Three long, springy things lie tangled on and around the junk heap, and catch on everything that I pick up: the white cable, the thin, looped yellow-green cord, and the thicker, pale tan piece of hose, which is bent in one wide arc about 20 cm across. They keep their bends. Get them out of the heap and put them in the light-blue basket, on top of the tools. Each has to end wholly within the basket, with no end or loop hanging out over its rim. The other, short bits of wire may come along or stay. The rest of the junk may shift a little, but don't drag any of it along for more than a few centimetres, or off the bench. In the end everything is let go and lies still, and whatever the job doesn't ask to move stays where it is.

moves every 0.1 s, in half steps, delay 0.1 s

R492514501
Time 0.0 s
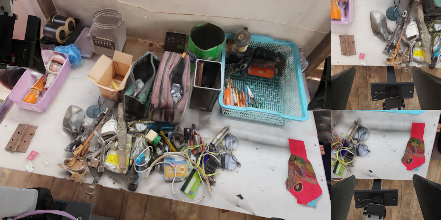C560 R597589307506588547599499490087 L426588328507588548599499488087

R484528500
R474548500502504500500
R459554495504506499500
R455558492504510499500
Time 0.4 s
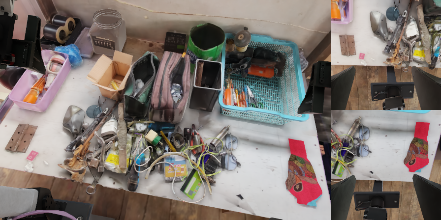C560 R593597308504589545600500491087 L426588328507588548599499488087

R457560492504514499481
R457564492504516499481
R457564492504516499489
R458562491504516499479
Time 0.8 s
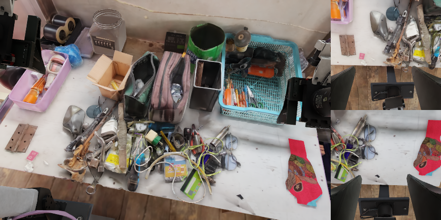C560 R584610308505589546599500489069 L426588328507588548599499488087

R459562493504516499479
R461562495504518499488
R461564497504518499480
R464566499504518499480
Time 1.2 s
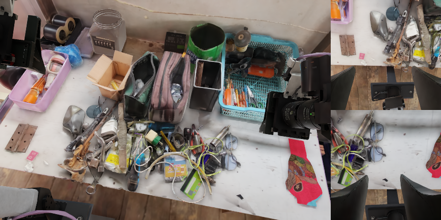C560 R576622307507589545599500485040 L426588328507588548599499488087

R466566499504518499489
R467566498506518499489
R468568500506518499489
R470570502504518499493
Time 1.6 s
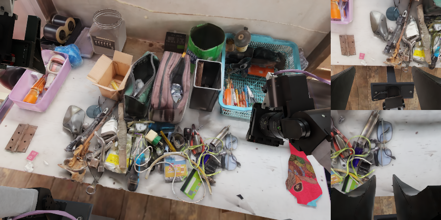C560 R569634307509588546598500481019 L426588328507588548599499488087

R472572504502520500500
R476572503500518498500
R480564501500518498500
R484552502502516498500
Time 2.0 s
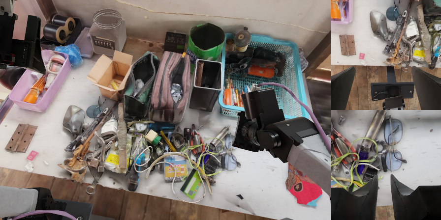C560 R564646308511589545597501476018 L426588328507588548599499488087

R492532503504512497500
R497526504504510497500
R497524506504508497500
R497526504502508498500
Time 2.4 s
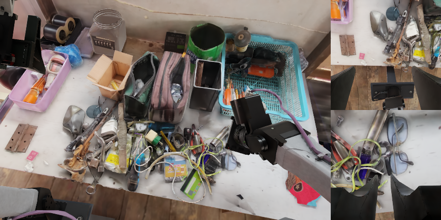C560 R562651309512588546596501472018 L426588328507588548599499488087

R498524500501506496500
R498520502502506498500
R498518502502506498500
R499518504502506498500
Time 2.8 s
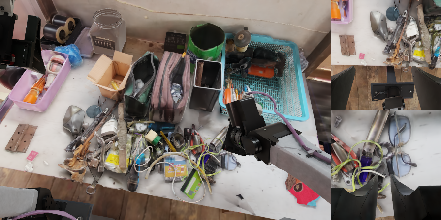C560 R562655309513588545596501470018 L426588328507588548599499488087

R498520502501504496500
R498514502
R500508500
R502502502504504497500
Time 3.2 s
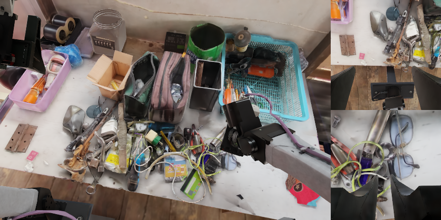C560 R561657309514589544595500470018 L426588328507588548599499488087

R502502502504504497500
hold
hold
hold
